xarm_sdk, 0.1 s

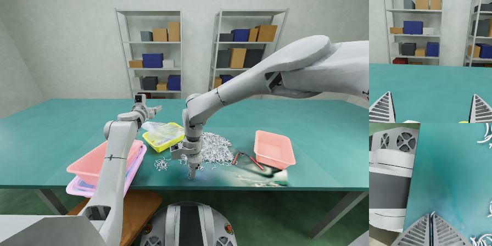R 214 -9 15, 0 0 -100, 98 17 0, 2. L 518 232 259, 98 1 -22, 1 -100 0, 118. Base. Camera -237 26 586, 87 0 -50, 0 -100 0
right.set_servo_cartesian([213.9, -9.0, 14.7, 179.9, 0.2, 99.9])
right.set_gripper_position(16)
left.set_servo_cartesian([518.0, 232.1, 259.1, 179.5, -77.5, 0.9])
left.set_gripper_position(839)
base.move(0.0, 0.0, 0.0)

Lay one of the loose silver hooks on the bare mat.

right.set_servo_cartesian([213.4, -9.1, 14.7, 179.9, 0.2, 99.9])
right.set_gripper_position(129)
left.set_servo_cartesian([518.0, 232.2, 259.0, 179.5, -77.5, 0.9])
left.set_gripper_position(838)
base.move(-0.3, -0.2, 0.0)
